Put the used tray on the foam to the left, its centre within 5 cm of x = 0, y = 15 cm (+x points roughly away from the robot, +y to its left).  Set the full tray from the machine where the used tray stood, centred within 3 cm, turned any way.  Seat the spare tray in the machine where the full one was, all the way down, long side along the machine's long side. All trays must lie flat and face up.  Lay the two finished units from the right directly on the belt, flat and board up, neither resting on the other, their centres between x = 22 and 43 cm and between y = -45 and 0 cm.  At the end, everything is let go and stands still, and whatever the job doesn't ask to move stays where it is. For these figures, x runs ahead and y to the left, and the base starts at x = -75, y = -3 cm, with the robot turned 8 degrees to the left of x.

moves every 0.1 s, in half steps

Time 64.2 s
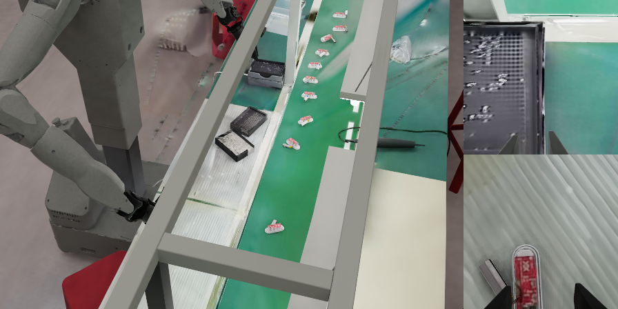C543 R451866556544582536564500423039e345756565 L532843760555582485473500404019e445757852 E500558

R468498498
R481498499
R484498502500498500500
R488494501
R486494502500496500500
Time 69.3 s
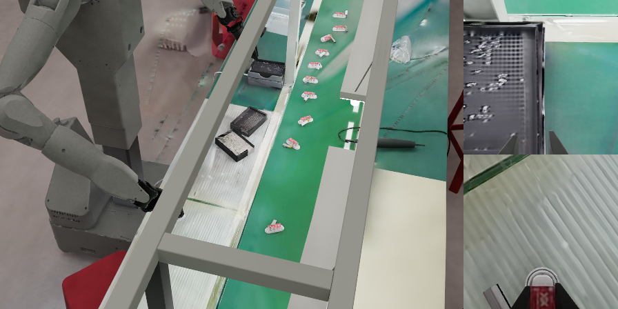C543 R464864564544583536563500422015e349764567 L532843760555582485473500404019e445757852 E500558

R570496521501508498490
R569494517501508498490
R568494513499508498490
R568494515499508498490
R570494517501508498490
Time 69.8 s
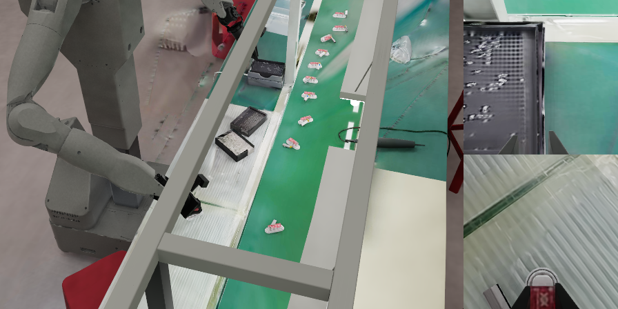C543 R479864568546582533557500418015e357774571 L532843760555582485473500404019e445757852 E500558

R570494517501508498490
R570494517500508500490
R569494517499508498490
R570492517501508498490
R568494515501508498490
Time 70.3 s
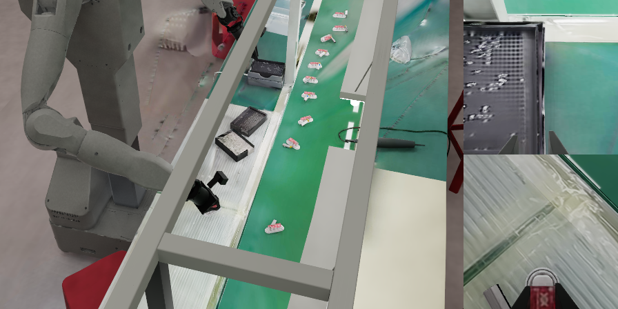C543 R494864572549582530551501414015e367782576 L532843760555582485473500404019e445757852 E500558

R568494515499508498490
R570494517499508498490
R569494519502508499490e554532532
R570492517501510498490
R570494521501508498490
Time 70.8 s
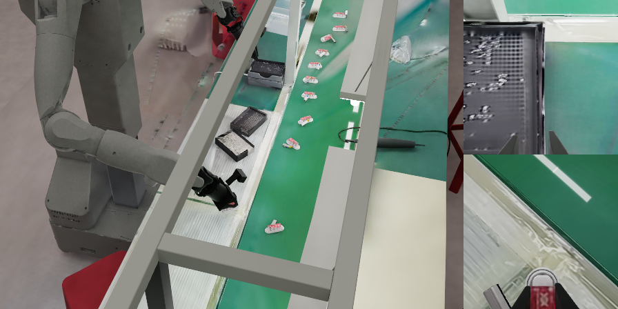C543 R509865575551582526544501410015e379789583 L532843760555582485473500404019e445757852 E500558

R567494520499508498490
R568492515500508500490
R569494519502508499490
R569494519501508498490
R569492519499508498490
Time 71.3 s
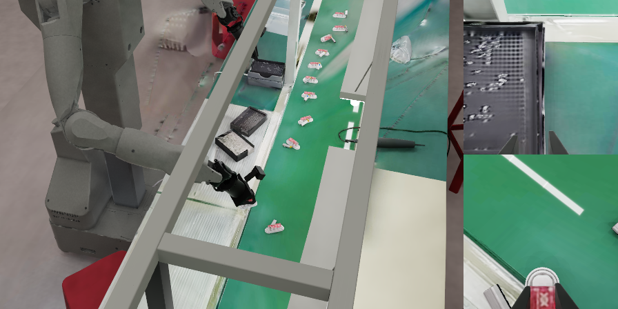C543 R524865579553582522537500407015e392793589 L532843760555582485473500404019e445757852 E500558

R567494520500508500490
R569494519500508500490
R571492519501508498490
R569492519501508498490
R567492520500508500490
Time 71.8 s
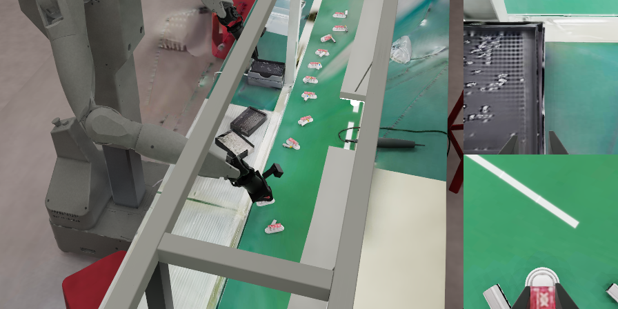C543 R539865582554582518530501405015e407795597 L532843760555582485473500404019e445757852 E500558

R567492520500508500490
R570490521499508498490
R565500518499506498490
R554508519502506499490
R541508514
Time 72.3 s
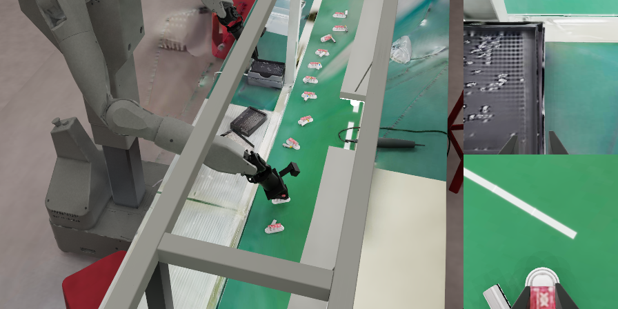C543 R552867586555582514524501403015e421793606 L532843760555582485473500404019e445757852 E500558

R523512509
R512516505
R504520501
R502518499
R504510501
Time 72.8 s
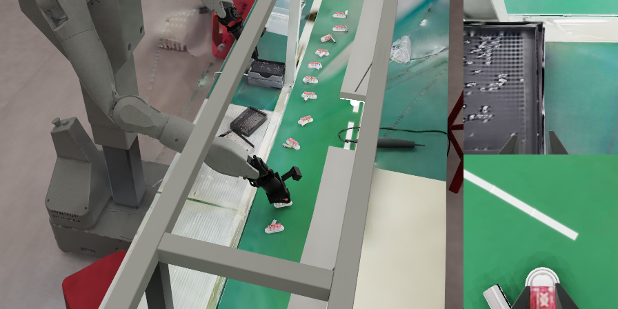C543 R554872586555582514523501403015e426792609 L532843760555582485473500404019e445757852 E500558

R507502504
R508502506
R507506502
R504510501
R505504503
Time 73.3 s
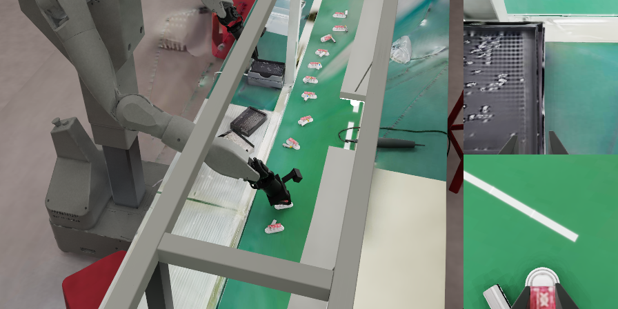C543 R555874586556582514523501403015e427792611 L532843760555582485473500404019e445757852 E500558

R503500503
R501500504
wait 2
R499500502498500501520
R499500502500500500520
R501498502500500500516
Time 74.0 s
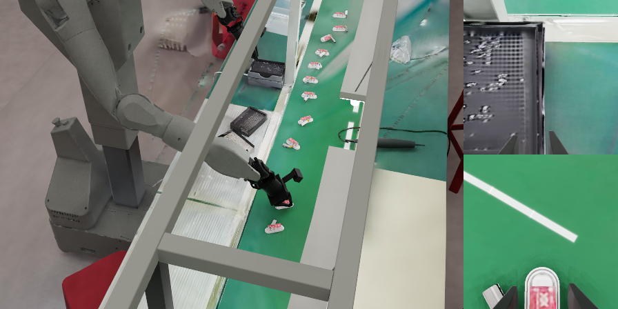C543 R555875586556582514523501403032e428792611 L532843760555582485473500404019e445757852 E500558

R502494499
R502494499
R500496500
R500496500
R498478499
R495458497
R486432495
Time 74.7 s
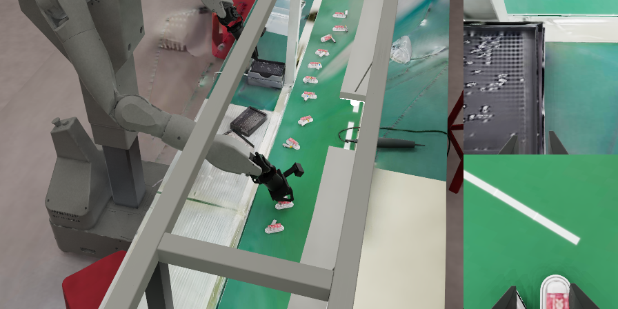C543 R555869589555582515525501403033e425793609 L532843760555582485473500404019e445757852 E500558

R470422481
R454428473
R444440473
R446460481
R452472483
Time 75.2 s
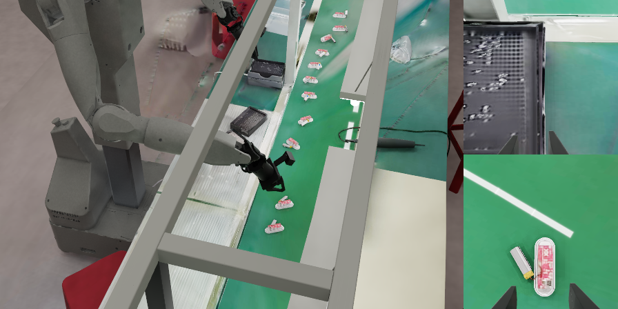C543 R546854584556582514524500403033e411794598 L532843761555582485473500404019e445757852 E500558

R472482489
R486494495
R498496501
R501494502
R500496500
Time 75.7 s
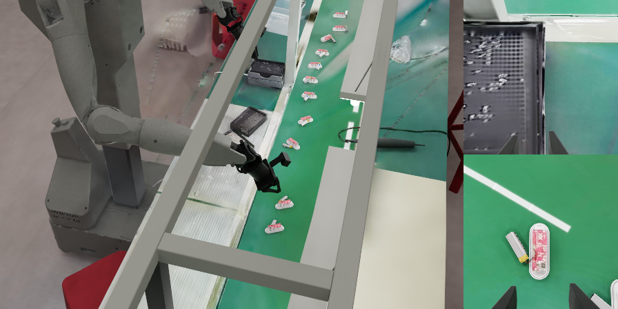C543 R543853583555582513524499403033e407794596 L532843761555582485473500404019e445757852 E500558

R500496500
R501494502
R501494502
R500496500
R500494500
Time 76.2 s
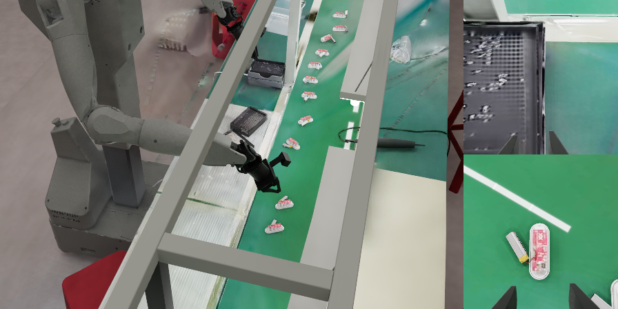C543 R543853583555582513524499403033e407794596 L532843761555582485473500404019e445757852 E500558

R500494500
R500494500
R500496500
R500496500
R500496500
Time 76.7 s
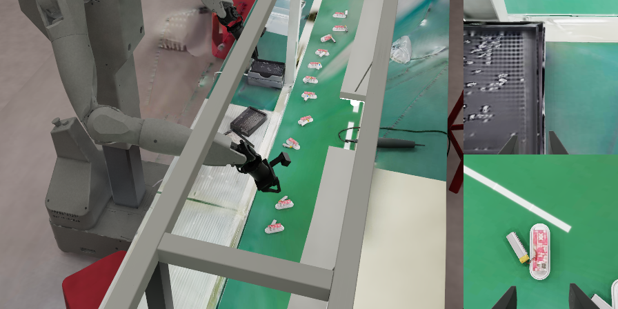C543 R543853583555582513524499403033e407794596 L532843761555582485473500404019e445757852 E500558

R500496500
R500496500
hold
hold
hold
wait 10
done
